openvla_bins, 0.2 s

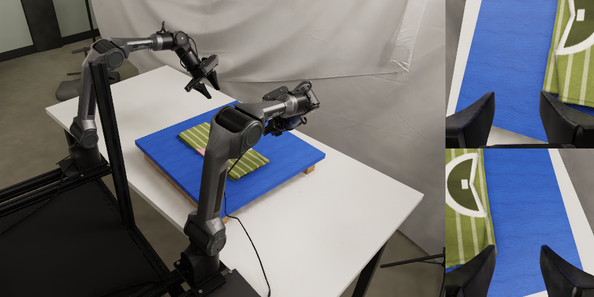R 178 -65 1180, -15 26 95, 87 -43 26, 45. L -38 -211 1392, 54 73 42, -62 68 -39, 44. Camera 866, 1 -80 -60

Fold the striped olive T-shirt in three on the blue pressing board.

128 128 129 128 128 128 114 128 129 128 128 128 128 114
